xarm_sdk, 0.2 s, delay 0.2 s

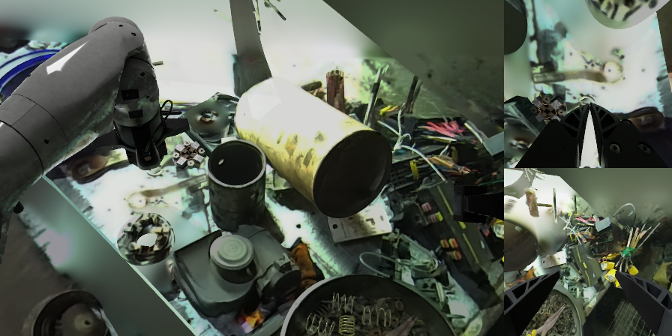R 467 -216 211, 56 6 -83, 14 -99 2, 89. L 573 298 27, 9 5 -100, -49 87 0, 12. Camera 95 20 739, 57 11 -81, 20 -98 0
right.set_servo_cartesian([466.8, -215.6, 211.2, 178.8, -34.0, 8.7])
right.set_gripper_position(844)
left.set_servo_cartesian([573.3, 297.7, 26.6, -179.9, 5.5, -150.9])
left.set_gripper_position(110)

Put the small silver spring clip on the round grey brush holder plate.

right.set_gripper_position(850)
left.set_servo_cartesian([588.9, 278.0, 54.6, -176.1, 9.4, -156.8])
left.set_gripper_position(4)
